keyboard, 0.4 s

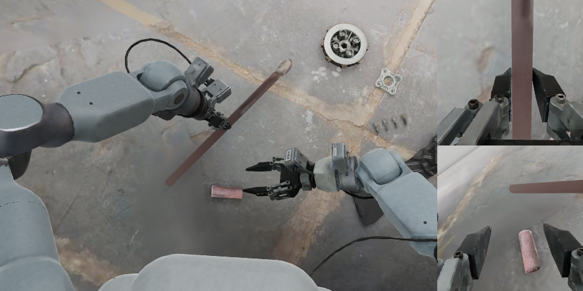R 68 1327 195, -93 38 -1, 15 39 91, 56. L 17 1378 337, 44 90 -5, 66 -36 -66, 20. Camera 1442, 0 98 20, 100 0 0

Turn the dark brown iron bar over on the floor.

R> d4 r40 w25 k21 e8 j12 L> a3 r56 s21 k10 q11 l22 x20
